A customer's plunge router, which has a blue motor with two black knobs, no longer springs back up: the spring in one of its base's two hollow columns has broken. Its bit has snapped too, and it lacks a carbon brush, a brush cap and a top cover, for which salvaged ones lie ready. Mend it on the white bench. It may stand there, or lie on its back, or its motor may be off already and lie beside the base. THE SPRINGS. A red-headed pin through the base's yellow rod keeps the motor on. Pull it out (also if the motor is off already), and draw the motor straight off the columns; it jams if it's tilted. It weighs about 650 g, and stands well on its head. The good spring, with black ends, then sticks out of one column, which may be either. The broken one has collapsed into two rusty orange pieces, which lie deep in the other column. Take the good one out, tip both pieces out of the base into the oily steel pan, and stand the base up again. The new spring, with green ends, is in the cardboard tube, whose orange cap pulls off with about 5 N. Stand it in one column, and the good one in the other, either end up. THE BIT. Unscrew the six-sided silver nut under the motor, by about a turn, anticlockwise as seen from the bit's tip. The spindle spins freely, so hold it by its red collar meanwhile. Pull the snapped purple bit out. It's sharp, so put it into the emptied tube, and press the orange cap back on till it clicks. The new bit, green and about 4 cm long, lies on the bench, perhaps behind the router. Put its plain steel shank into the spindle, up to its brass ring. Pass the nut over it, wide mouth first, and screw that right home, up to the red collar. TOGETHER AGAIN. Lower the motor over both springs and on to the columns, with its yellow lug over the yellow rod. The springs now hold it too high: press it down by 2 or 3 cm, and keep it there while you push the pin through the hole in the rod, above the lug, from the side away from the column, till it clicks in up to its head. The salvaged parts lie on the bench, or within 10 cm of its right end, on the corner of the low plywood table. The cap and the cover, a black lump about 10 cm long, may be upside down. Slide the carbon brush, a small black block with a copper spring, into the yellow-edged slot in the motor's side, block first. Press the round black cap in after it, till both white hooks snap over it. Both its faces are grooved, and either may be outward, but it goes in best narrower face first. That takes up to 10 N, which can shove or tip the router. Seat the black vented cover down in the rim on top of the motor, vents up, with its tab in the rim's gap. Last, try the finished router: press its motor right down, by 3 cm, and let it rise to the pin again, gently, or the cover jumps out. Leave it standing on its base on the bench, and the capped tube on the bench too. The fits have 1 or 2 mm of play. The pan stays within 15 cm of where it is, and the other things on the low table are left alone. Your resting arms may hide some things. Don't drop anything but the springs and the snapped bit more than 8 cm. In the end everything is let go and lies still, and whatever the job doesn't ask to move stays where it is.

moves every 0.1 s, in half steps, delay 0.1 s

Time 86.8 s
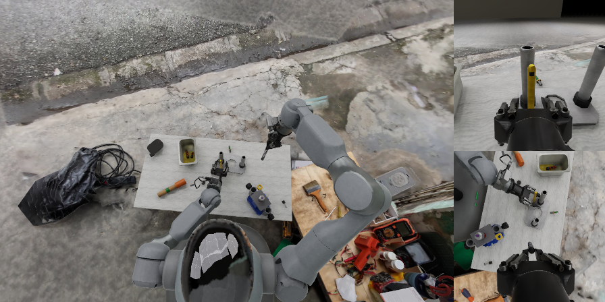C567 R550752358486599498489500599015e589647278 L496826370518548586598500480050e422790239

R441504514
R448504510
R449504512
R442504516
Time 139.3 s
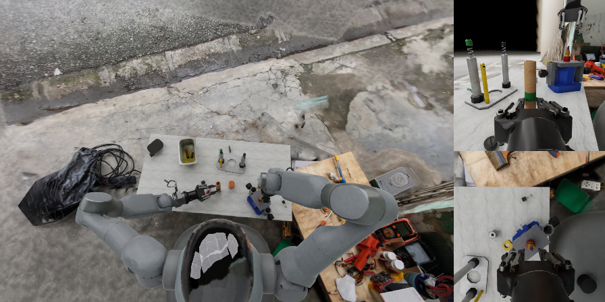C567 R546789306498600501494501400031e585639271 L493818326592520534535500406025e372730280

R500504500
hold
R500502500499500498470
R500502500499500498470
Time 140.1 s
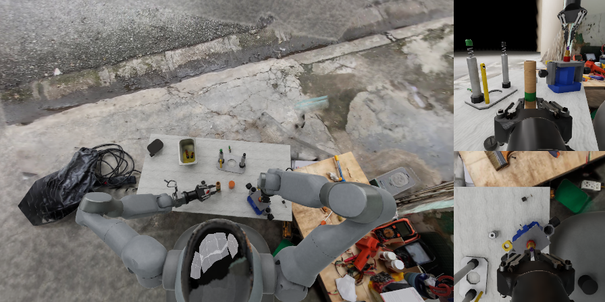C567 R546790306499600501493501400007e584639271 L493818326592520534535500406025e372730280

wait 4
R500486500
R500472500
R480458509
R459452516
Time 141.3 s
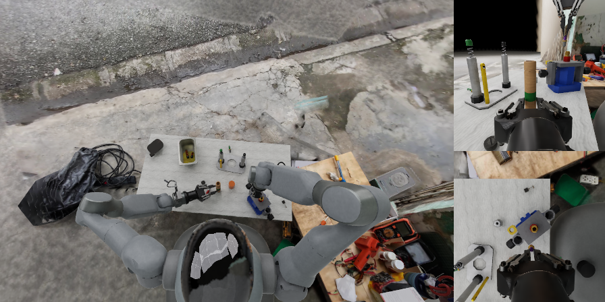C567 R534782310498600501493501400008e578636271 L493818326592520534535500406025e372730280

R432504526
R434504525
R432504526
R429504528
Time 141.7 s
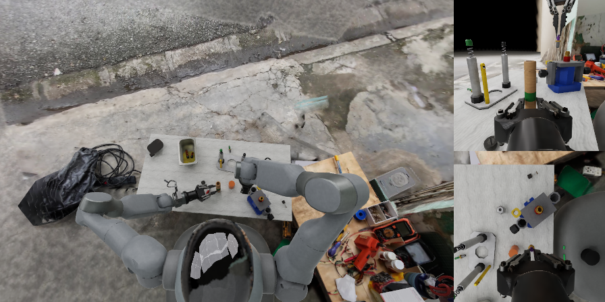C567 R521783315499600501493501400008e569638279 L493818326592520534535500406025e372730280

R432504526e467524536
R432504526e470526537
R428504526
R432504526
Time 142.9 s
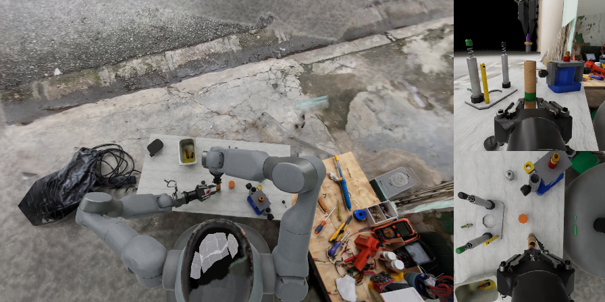C567 R491786326499600501493501400008e553650294 L493818326592520534535500406025e372730280

R499512498
R499512498
R498514501
R499516498
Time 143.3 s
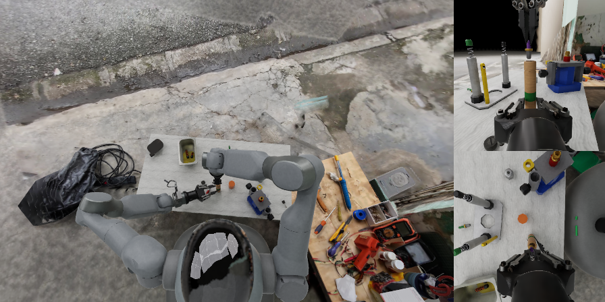C567 R491788326499600501493501400008e553652296 L493818326592520534535500406025e372730280

R499514498
R499514498
R499512498
R499506498
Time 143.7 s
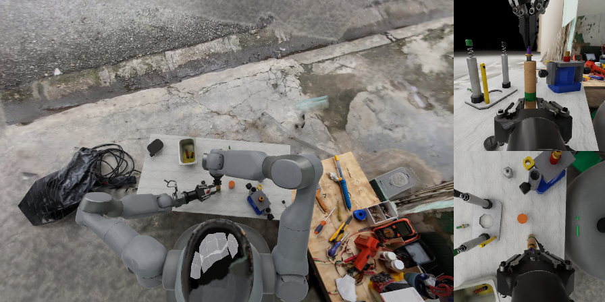C567 R491791326499600501493501400008e553654297 L493818326592520534535500406025e372730280

hold
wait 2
R497508499
R496512497
R497514495
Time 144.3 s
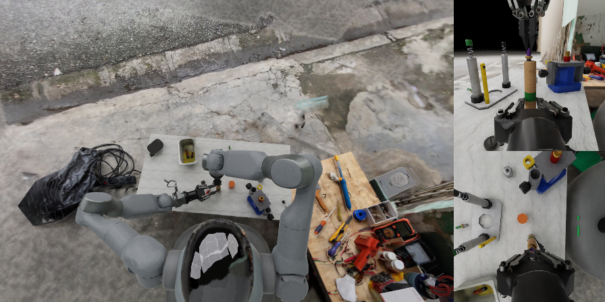C567 R491792326499600501493501400008e553655298 L493818326592520534535500406025e372730280

R498514496
R499510498
R499504498
R499502498500500500520 L501494502
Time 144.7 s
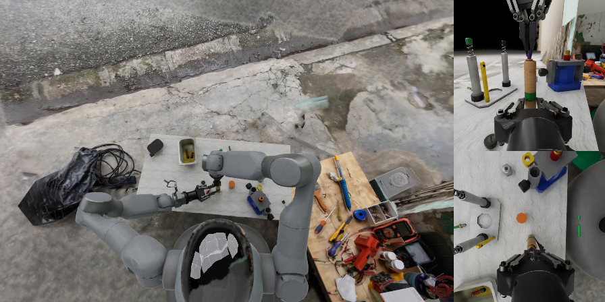C567 R490794326499600501493501400008e553657299 L492819326592521534535500406025e372730280

R501502497500500500520 L503494501
R501502497499500498516
R500502496499500498505
hold
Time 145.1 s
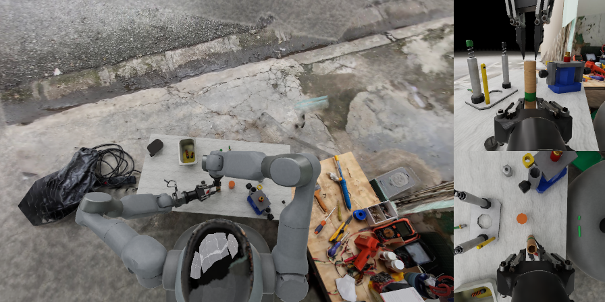C567 R491794326499600501493501400025e553657299 L493818327592520534535500406025e372730280

hold
hold
R499472498
R499442498
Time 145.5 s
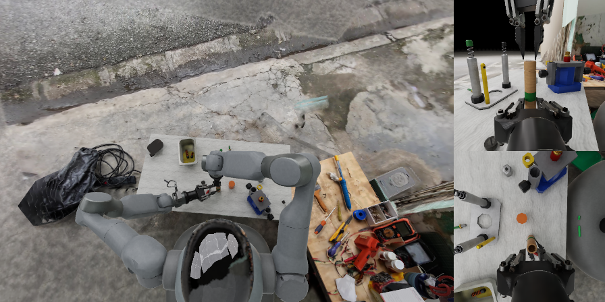C567 R490794325500600501493501400026e553657299 L493818327592520534535500406025e372730280

R498452505
R499482503e497482486
Re494490494
hold
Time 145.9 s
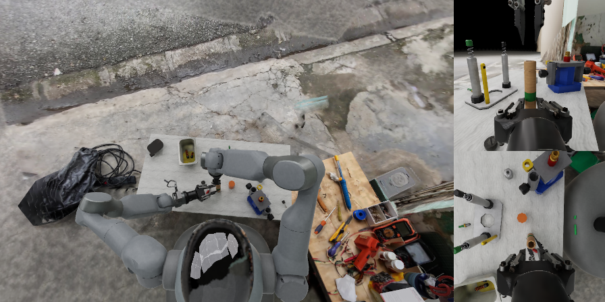C567 R490787326499600501493501400026e554653296 L493818327592520534535500406025e372730280

hold
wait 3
R522522502500490500510
R542544502500478500510
R551550497497480499507
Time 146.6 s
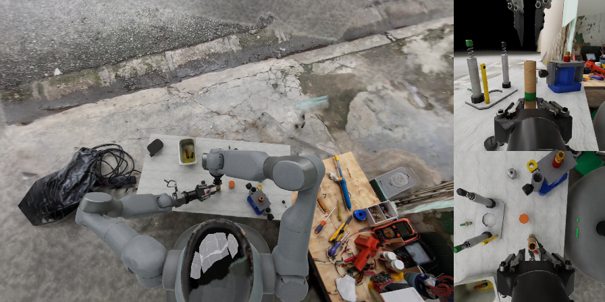C567 R492789326499600502499502400031e554653296 L493818327592520534535500406025e372730280

R549550503497480499513
R546554509498480501511
R543552508497482499508e533540523
R529534503499490498500e533536518
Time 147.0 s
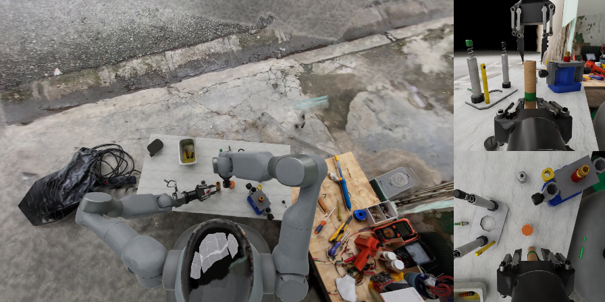C567 R502800327499600501516501401044e557657299 L493818327592520534535500406025e372730280

R515526507501492502511
R511526512501488502511
R516528509498492501508
R514522508500494500500e528534514
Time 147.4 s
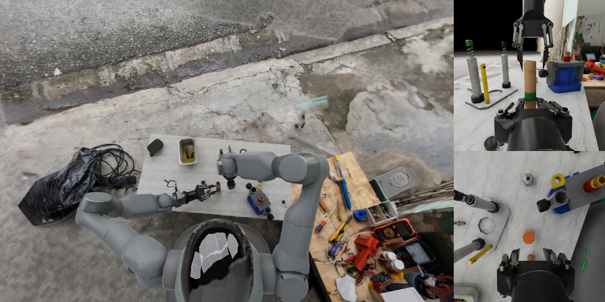C567 R505805329499600501524501403055e561662302 L493818327592520534535500406025e372730280

R513518507500494500500e533536514
R505514504498496501500
R504510507
R506512506500496500500e517522507
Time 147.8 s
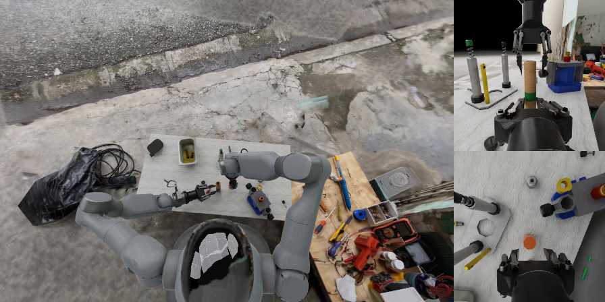C567 R508809330499600501528501404056e565667304 L493818327592520534535500406025e372730280

R506514503e523524508
R503510505499498503500
R503506505
R502504504
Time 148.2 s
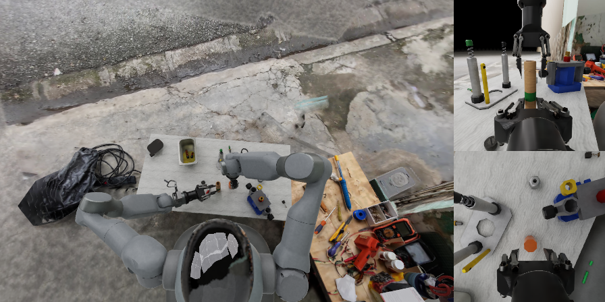C567 R509811330499600500530501405056e567670305 L493818327592520534535500406025e372730280

R501504502
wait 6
R501516502500498500500
R501530502500496500500
R504532500499496498500
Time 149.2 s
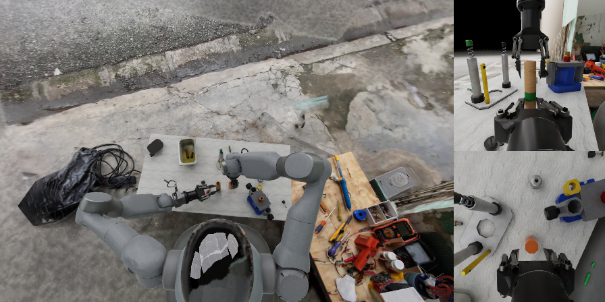C567 R509813331498600500531501405056e568672305 L493818327592520534535500406025e372730280

R503524501502496499500e510530510
R501520502e516532509
R496516497
R497512499
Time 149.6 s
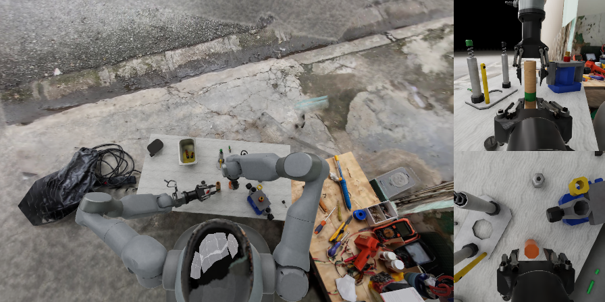C567 R510818331499600501533501406056e569677307 L493818327592520534535500406025e372730280

R499510503
R500512500
R500514500e509524504
R499510498e512524505
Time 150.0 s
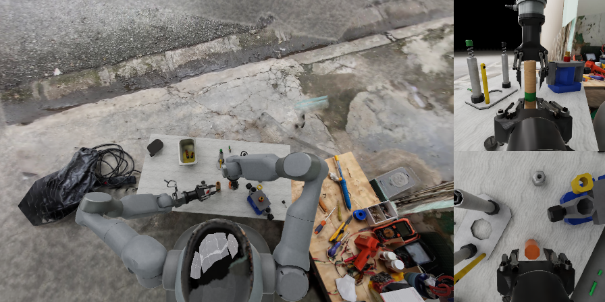C567 R510821331499600501533502406056e569679308 L493818327592520534535500406025e372730280

R497504499
hold
R500500500497500499460
R499498498497500499460
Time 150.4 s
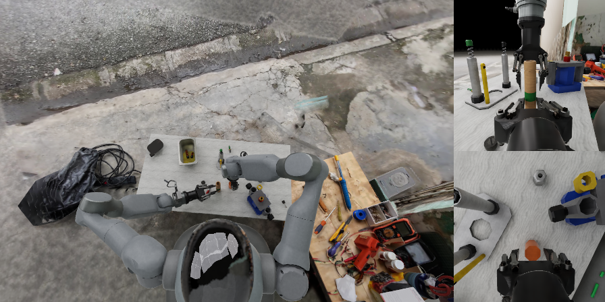C567 R510822331499600501533501406051e570682308 L493818327592520534535500406025e372730280

R498498501500500500460
R499500498500500500469
R499500498500500500469
R499500498500500500469
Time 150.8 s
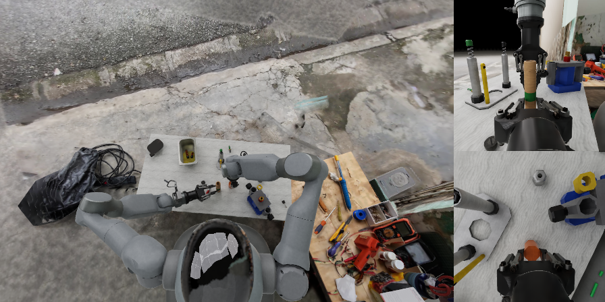C567 R510822331499600500533501406033e570681308 L493818327592520534535500406025e372730280

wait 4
R499468498
R496436497
R489406497
R484398488
R481392483
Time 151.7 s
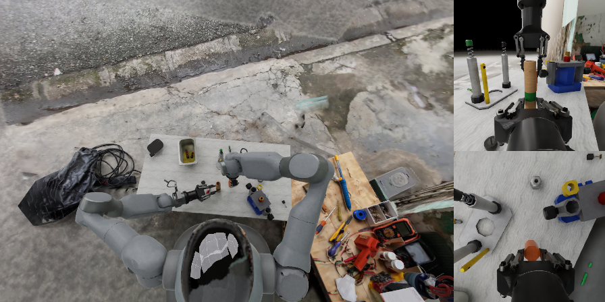C567 R508808330499600500533500406033e572673304 L493818327592520534535500406025e372730280

R481392483
R473394483499500503490
R465396485e480424456
R454436495e460448476
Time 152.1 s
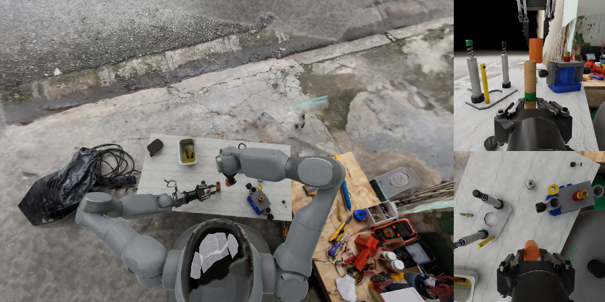C567 R504787325498600499532499405033e572660298 L493818327592520534535500406025e372730280

R455480504
R460502502
R463500504
R470498503
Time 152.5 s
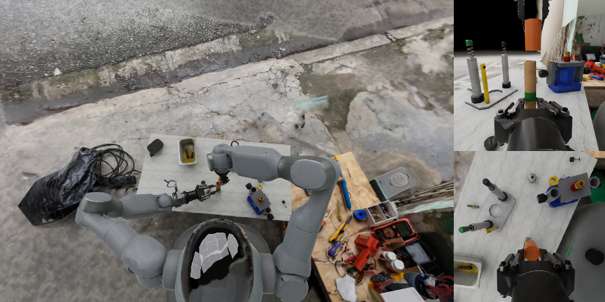C567 R495782325498600499533500405033e565655296 L493818327592520534535500406025e372730280

R479500503
R488506502
R496510502
R498512501
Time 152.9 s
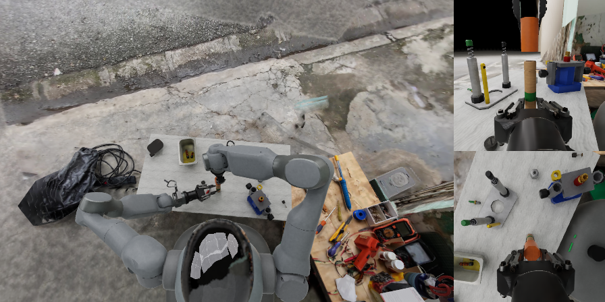C567 R492782326498600499533500406033e562656298 L493818327592520534535500406025e372730280

R501514502
R501514502
R501512502
R501508502
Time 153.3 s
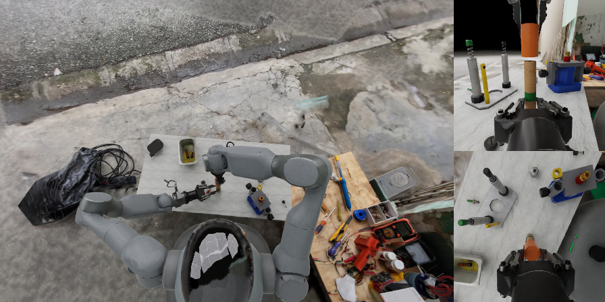C567 R491785325498600499533500406033e562657299 L493818327592520534535500406025e372730280

R501504502
hold
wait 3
R501508502
R500518500
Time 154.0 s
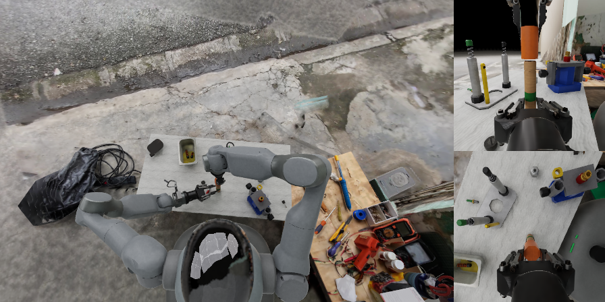C567 R491786326498600499533500406033e562658299 L493818327592520534535500406025e372730280

R501524497
R501524497
R501518497 L501494502
R504524498 L503494501
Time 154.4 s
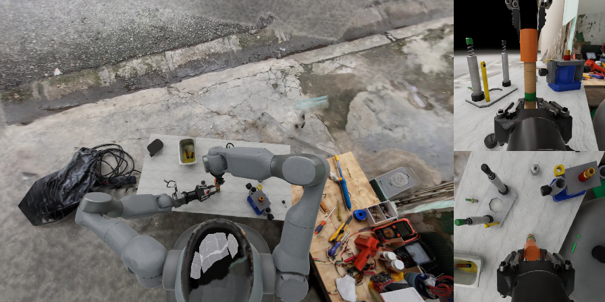C567 R491789326497600500533500405033e561660300 L492818326592521534535500406025e372730280

R504520498
R502516499
R502510499
R500508500
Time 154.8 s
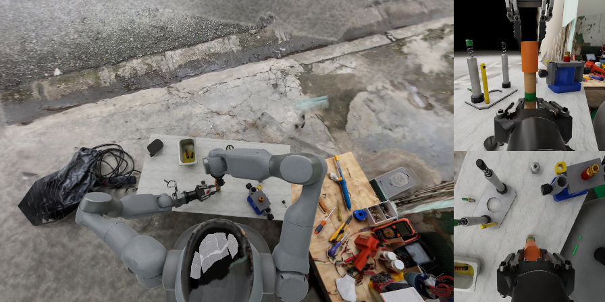C567 R491792325498600499533500406033e561662302 L493818326592520534535500406025e372730280

R500512500
R502514499
R502512499
R502508499
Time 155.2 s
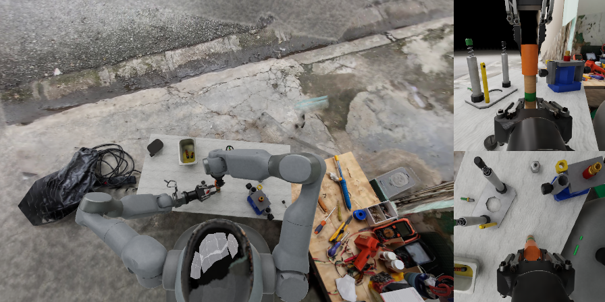C567 R491794325498600499533500405033e560663302 L492818326592521534535500406025e372730280

R502506499
R503504501 L501496502
R503504501 L501496502
R503504501 L503496501
R502504499 L503496501
R504504498 L503496501
R504504498 L503496501
R502504499 L503496501
R502504499 L503496501
R504504498 L502496499
R504504498
R502504499
R502504499498500501523
R504504498498500501523
R504504498499500498519
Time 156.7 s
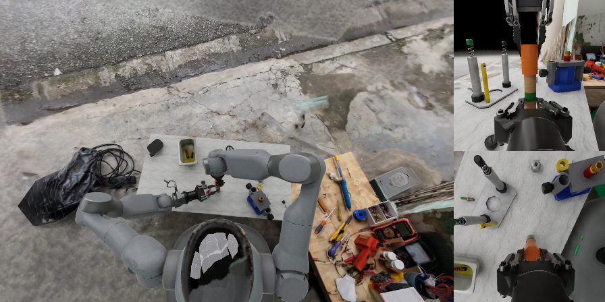C567 R491795325498600499533500406041e560664303 L493817327592520534535500406025e372730280

R500500500500500500506 L495516498
L495514498
L496510500
L496508500
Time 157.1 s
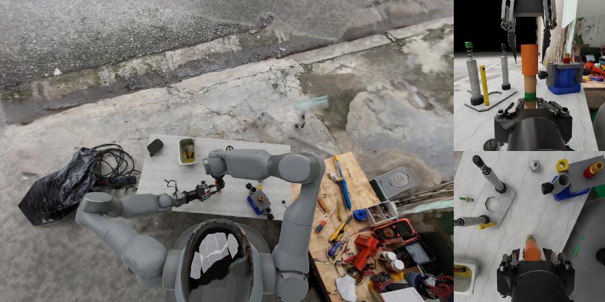C567 R491795325498600499533500405053e560663302 L493817327592519534534500406025e372730280

R503470501 L496508500
R508440502500502500500 L497506499
R507422508 L497506499
R505450504 L497506499e492512481
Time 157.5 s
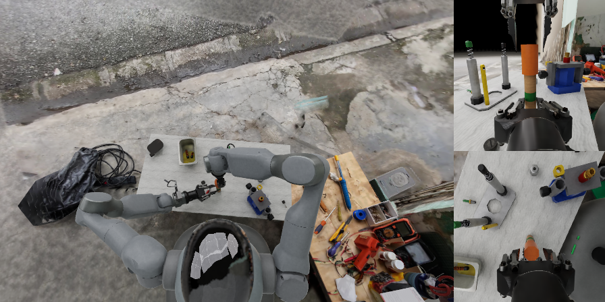C567 R492788326498600499532500405053e562660300 L493817327592520534534500406025e372730279

R522466515503514501500 L497506499e492514477
R544468526503526501500 L493502504
R546468534505524502500e523468471 L496502505
R538488541504528503500e508478482 L492478511496498514490
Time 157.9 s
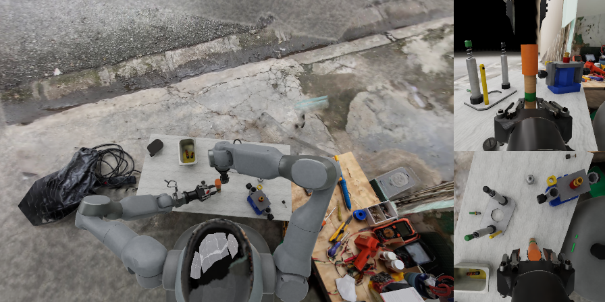C567 R497780329497600501521501402053e567656296 L493817326592520534534500406025e370730276

R535506551505536502500 L489454517489498526490e463444461
R531518561505540502494 L483440519489498529490e460438451
R524522560505540504494e493510508 L477450512487500530490
R519526560505540504494e481504508 L460470510486500533490
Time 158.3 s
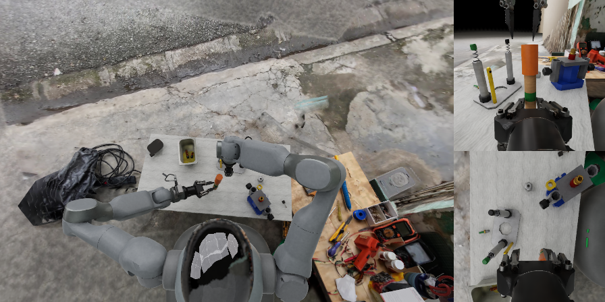C567 R503782340495600505496505400051e569656296 L489812329586541532535500406025e365722270

R524526564505538502500 L450478509489498534490
R520530562504538503500 L442490507489498534490
R518530561505538504500e482518517 L441492505486498533490
R516528562506538503495e473510513 L435498506486496533490
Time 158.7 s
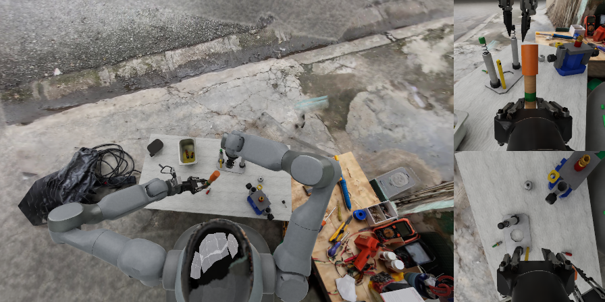C567 R506788352494599509467507406047e568660299 L477809331572564527536499407025e361713265

R519528565507538501495 L432498505487498535490
R515532560505538504494 L429502504487498535490
R513532557505538504500 L431500508489498534490e500498500
R510530556505538504495e480526518 L430504506487498535490
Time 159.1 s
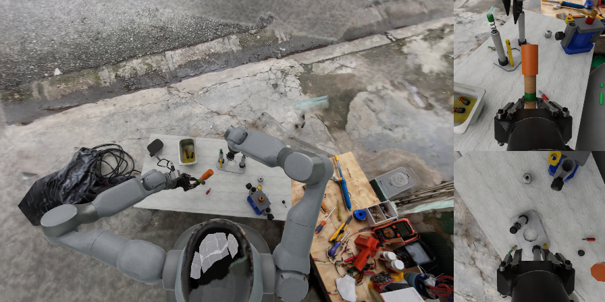C567 R509794365495599515442510419041e564664302 L462810331552583521538499407025e361709264

R506532553506538506500e478528519 L430504506487496535490
R504534553506536506500 L430508509489496534490
R500536546504536507500 L410518502485496540490e558342594
R494534544506538506495 L395524500484496545490e576346597
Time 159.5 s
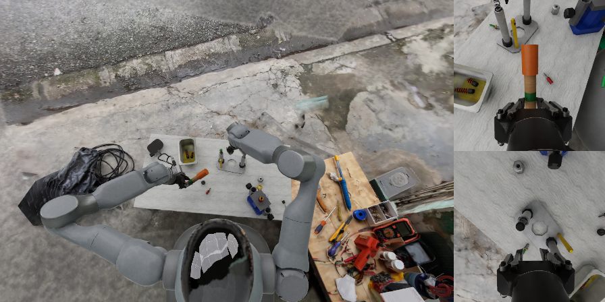C567 R511801376495598520421508439038e562672306 L452811331534593513539499408025e365699272

R491536542507538508495 L388524504486496549490e592364593
R486538537505536509494e508560519 L403528503487496543490
R486536533505534509500e514566517 L423534492488496536490
R485520522503522510500 L450522496493498524490e572456552
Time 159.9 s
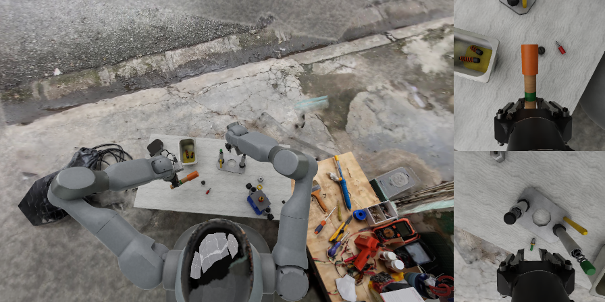C567 R510809384497597525407507463032e561681310 L435816331505600503541501409025e381676290

R488514520502518508500 L457520496493498520490e563470545
R490516524503520505500 L456520499494498522490
R490522519502518504500e509546509 L457522496494498519490
R487516514503514505500e517546507 L468518495494498515490e555488534
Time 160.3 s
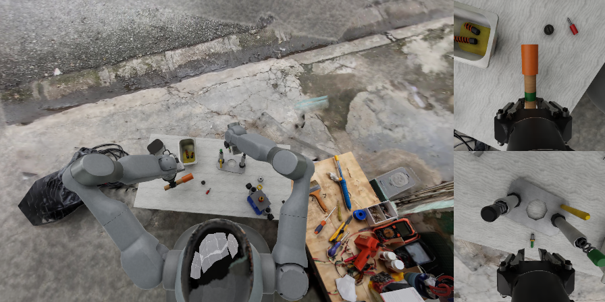C567 R508813388497596527403503477031e561688312 L426820330490599498541503409025e394671299

R489506508501510506500 L478518498497498511490e556488531
R497496506 L489518504
R497496504 L491518500
Re518518499 L494510501e538488516
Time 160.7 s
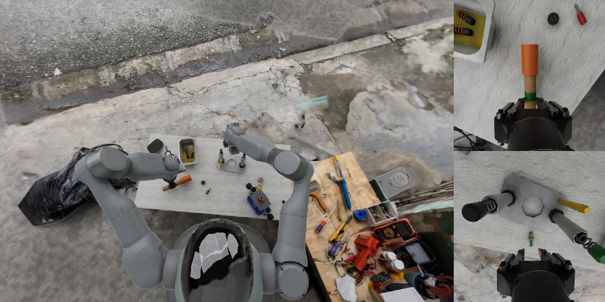C567 R507814390496596528402501482031e563694312 L424824329485599496541503409025e402670304

Re521522500 L496508502e552480520
L493508504
L491512500
L494512501e543494515
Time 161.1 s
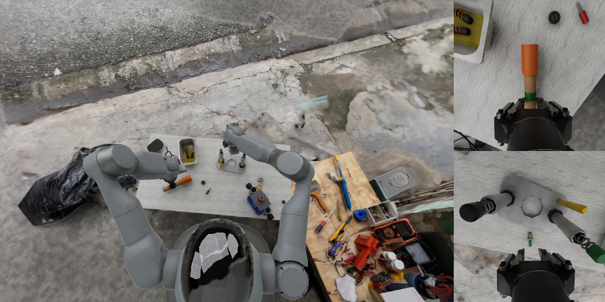C567 R507814389496596528402501482031e565696312 L424826329485599496541503409025e409669307

L494510501e557486517
Re511512499 L490504503
Re511512499 L492500502
L496500502500500500522
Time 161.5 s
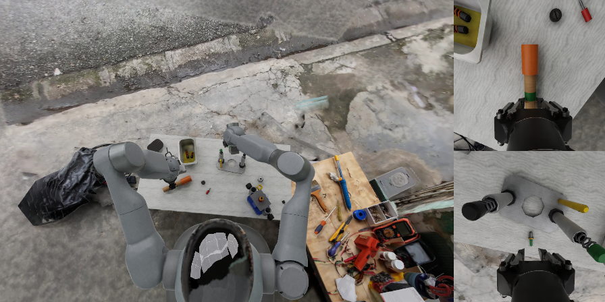C567 R507814390497596528402502482031e566697312 L423827329484599496541503409025e415668309

L496500500500500500522
L496500500500500500519
L496500502500498500506
L496500500
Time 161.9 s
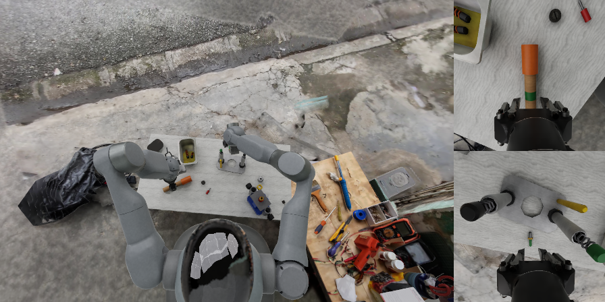C567 R507814389496596528402501482031e567698312 L424827329485599496541503409045e415668309

L496500500
L496500500
L496500500
L496500500
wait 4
R500524504502498499500 L500470500
R500548509 L500440500
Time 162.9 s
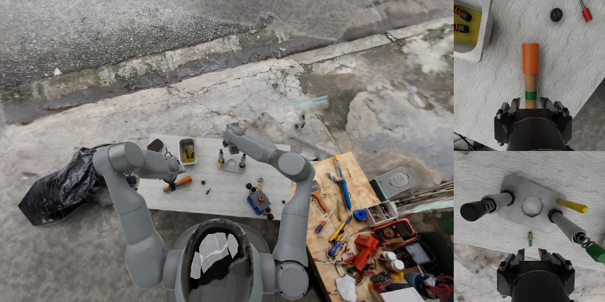C567 R507815390496596528402501482031e566698312 L423826329485599496542503409046e415667309

R498540501 L503456501e530454484
R497528504 L529474491501504490500e523466488
R494526510e498532501 L553476480504506482500
R496530505e502536499 L552476483504504482500
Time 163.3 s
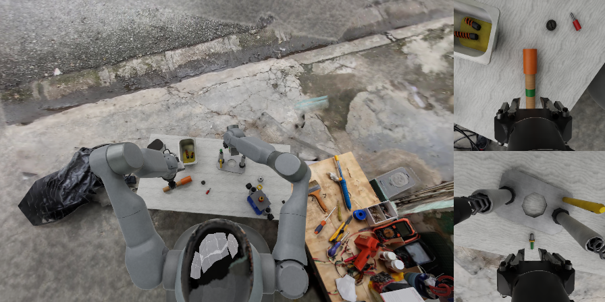C567 R507822392497596529402502481031e565703313 L426818329489599498542503409046e417659305

R494528501 L557484480506504481500
R498524508 L569488480505504477500
R495528503 L571490475504504475500
R496518500 L571490479505504477500
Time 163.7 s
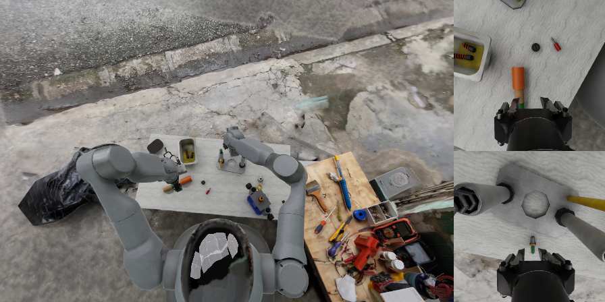C567 R507828392496596529402502482031e564709313 L439815327504600502540500408046e411656300

R496506500 L574488478505506477500
R496500502 L573488478505506477500e456514486
R496500500501498502470 L571488479506504474500e450520484
R496500500501498502470 L575488479506504474500
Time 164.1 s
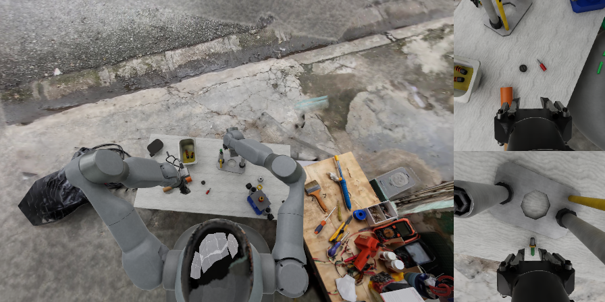C567 R507829393496596529402502481026e563710313 L453813324522597507537498407046e404657298

R499500498500500500481 L569490476505504477500
R499500498500500500494 L572490477505506477500
R497500499500500500494e506508499 L573488476504506475500
R497500499500500500494e506508499 L572488477504504475500e461538496
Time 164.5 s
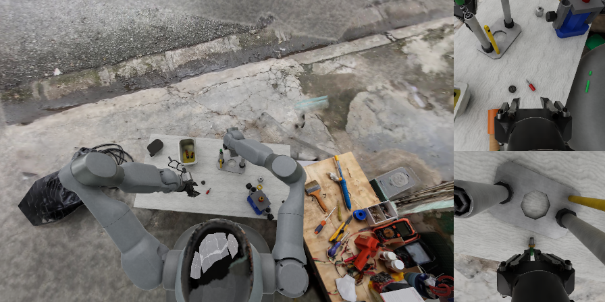C567 R507829393496596529402502481008e563710313 L467810321539592511535497406046e398662296

R496502497 L570488478507504476500e461544499
L574488478507504476500
L572488477505504477500
L570488478507504476500
